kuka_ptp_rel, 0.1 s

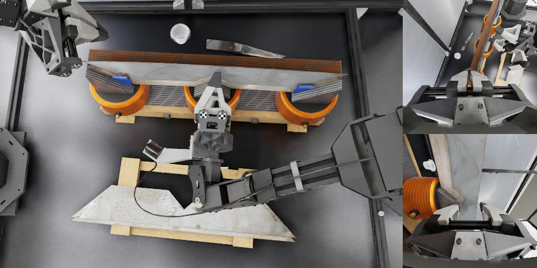R joints 8 38 6 -85 106 39, 134 -45 193, 99 -8 12, -12 6 99, 55. L joints 38 -22 29 -16 45 32, 196 149 264, 23 -62 -75, -96 -27 -8, 0. Camera -129 -23 805, 26 1 -97, -1 -100 -1

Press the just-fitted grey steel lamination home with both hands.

R: PTP_REL {A1 0.36, A2 -3.45, A3 3.05, A4 1.19, A5 -0.61, A6 -0.07}
R: GRIP(55.0)
